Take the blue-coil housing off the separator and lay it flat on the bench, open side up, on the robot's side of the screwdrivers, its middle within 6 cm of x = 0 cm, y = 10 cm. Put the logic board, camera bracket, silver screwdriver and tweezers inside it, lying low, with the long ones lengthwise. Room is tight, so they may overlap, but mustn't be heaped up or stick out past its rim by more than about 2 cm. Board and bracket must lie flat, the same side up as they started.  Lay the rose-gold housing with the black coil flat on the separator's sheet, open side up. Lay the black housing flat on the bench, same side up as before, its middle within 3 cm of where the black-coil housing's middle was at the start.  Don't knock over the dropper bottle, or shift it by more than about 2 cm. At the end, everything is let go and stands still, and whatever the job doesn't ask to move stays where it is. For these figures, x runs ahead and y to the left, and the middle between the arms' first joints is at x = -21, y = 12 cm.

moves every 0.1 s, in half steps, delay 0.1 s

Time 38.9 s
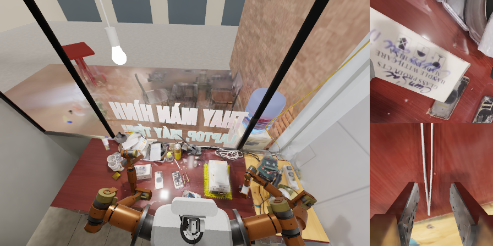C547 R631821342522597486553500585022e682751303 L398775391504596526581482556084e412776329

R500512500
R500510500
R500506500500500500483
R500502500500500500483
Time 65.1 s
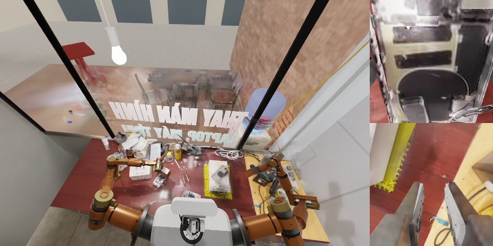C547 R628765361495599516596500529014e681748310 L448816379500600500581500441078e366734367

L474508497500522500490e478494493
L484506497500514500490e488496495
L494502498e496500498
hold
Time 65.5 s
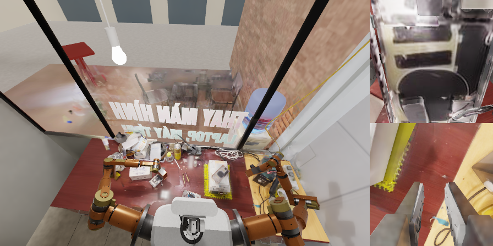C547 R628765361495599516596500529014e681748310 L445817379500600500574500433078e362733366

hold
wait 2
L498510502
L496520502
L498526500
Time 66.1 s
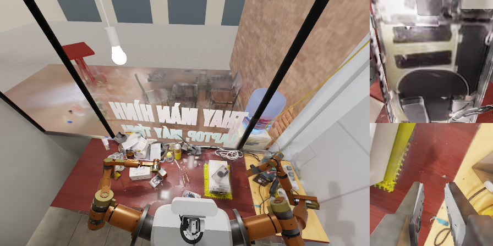C547 R628765361495599516596500529014e681748310 L444819379500600500574500433078e362733365

L498528500
L500520500
L500512500
L500510500
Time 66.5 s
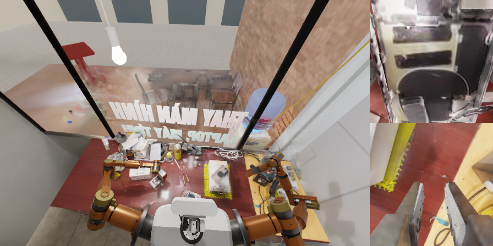C547 R628765361495599516596500529014e681748310 L444823379500600500574500433078e362735364

L500506500500500500514
L500502500500500500508
hold
hold
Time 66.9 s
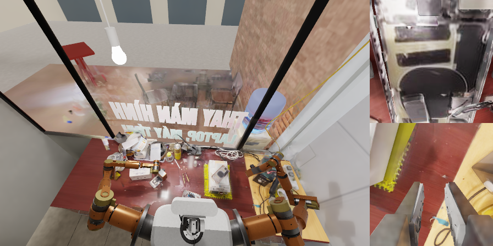C547 R628765361495599516596500529014e681748310 L444824379500600500574500433086e362734365

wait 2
L500458500
L500414500
L502396502
L500396502
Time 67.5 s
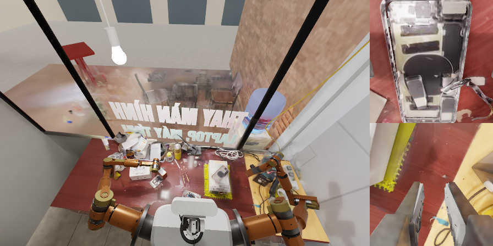C547 R628765361495599516596500529014e681748310 L445811379501600500574499432086e361730367

L500396504
L500396504
L500438502
L500482502e502500500
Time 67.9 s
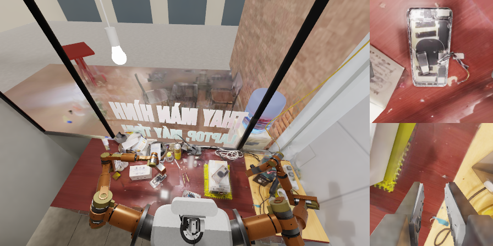C547 R628765361495599516596500529014e681748310 L445791379501600500573500432086e360723371

Le502510496
hold
hold
hold
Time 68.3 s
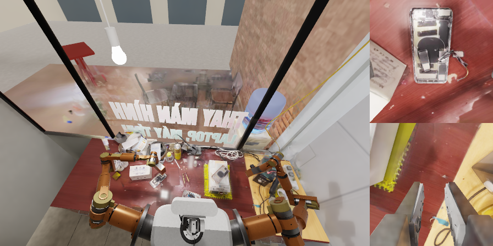C547 R628765361495599516596500529014e681748310 L444792379501600500574499433086e360722371

hold
hold
hold
hold
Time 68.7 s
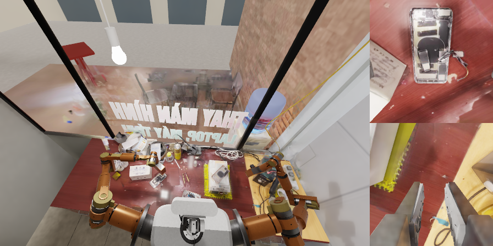C547 R628765361495599516596500529014e681748310 L444792379501600500574499433086e360722371

hold
hold
hold
hold
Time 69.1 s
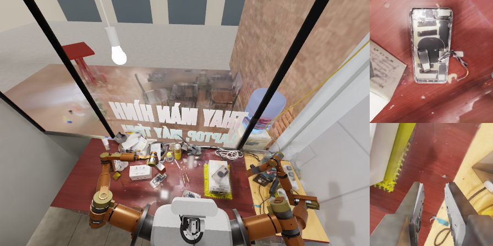C547 R628765361495599516596500529014e681748310 L444792379501600500574499433086e360722371

hold
hold
hold
hold
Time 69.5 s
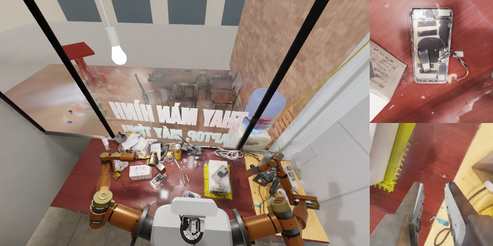C547 R628765361495599516596500529014e681748310 L444792379501600500574499433086e360722371

done
